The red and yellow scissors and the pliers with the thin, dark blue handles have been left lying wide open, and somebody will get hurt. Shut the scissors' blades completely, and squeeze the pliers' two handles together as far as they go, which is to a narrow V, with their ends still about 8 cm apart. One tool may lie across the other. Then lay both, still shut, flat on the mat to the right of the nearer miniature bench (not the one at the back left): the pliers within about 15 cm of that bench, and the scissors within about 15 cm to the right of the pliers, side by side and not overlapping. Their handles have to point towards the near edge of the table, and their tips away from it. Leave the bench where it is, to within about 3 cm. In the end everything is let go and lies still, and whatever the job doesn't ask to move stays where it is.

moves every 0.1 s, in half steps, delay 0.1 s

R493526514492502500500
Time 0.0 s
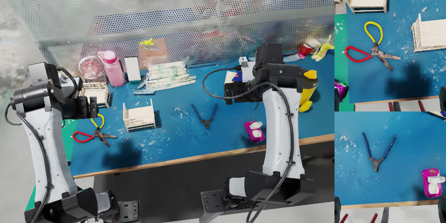C556 R559639358494586550599502510098 L423639345496587549600499509098

R486550525486504499500
R477594549474508498500
R472622564466514498500
R469636576464518496500
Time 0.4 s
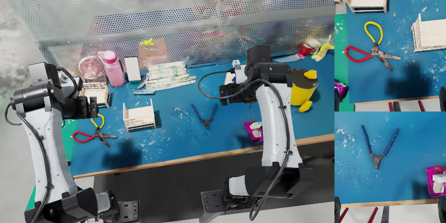C556 R556648361494591541599502510098 L423639345496587549600499509098

R469636578464520496500
R469632578466522496500
R469632576468522498500
R472632570470520498500
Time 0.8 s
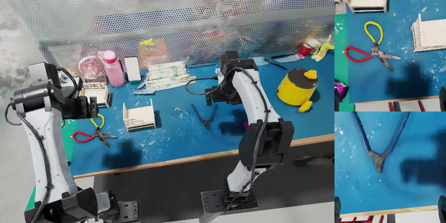C556 R550672372498598518600501504098 L423639345496587549600499509098

R470626570474518498500
R476610557482516499500
R479598543488512499500
R488572525494510500500
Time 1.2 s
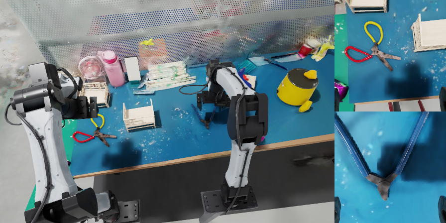C556 R546695382500600502600500496098 L423639345496587549600499509098

R493554514498506500500
R496534506
R496524496
R496516494
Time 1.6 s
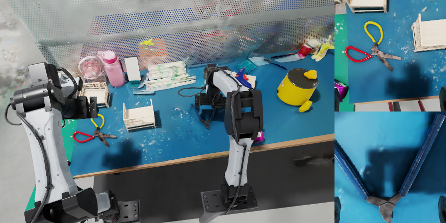C556 R545702386500600503600501494098 L423639345496587549600499509098

R497514490494502500500
R497514488492502500500
R497514486492502500500
R497512488492502500500
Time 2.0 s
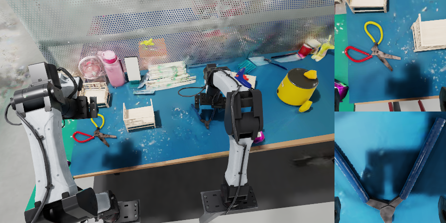C556 R545703386500600503600501493098 L423639345496587549600499509098

R497510488494500500500
R499504492
R500500494
hold
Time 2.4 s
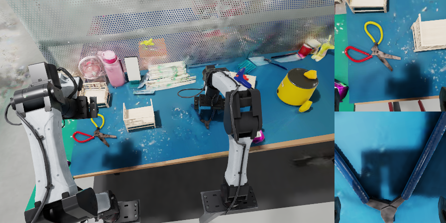C556 R545704385500600501600500493098 L423639345496587549600499509098

hold
hold
hold
hold
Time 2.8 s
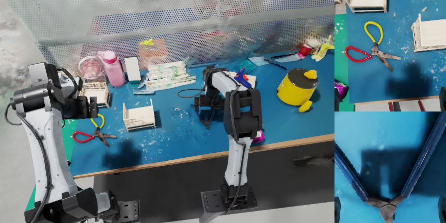C556 R545704384500600500600500493098 L423639345496587549600499509098

hold
R498504502
R496510502
R494514504
R492520503
R490524503
R490524503
R492524505
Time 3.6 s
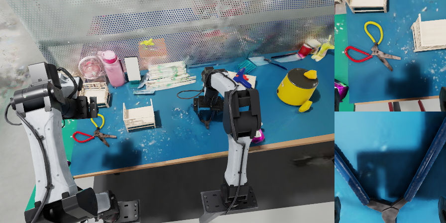C556 R544706384500600499600500494098 L423639345496587549600499509098

R496522506
R498524506
R498524506
R498524506
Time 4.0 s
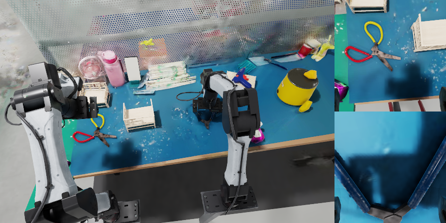C556 R543709384500600499600500494098 L423639345496587549600499509098

R498524506
R498522506
R498524506
R498524506
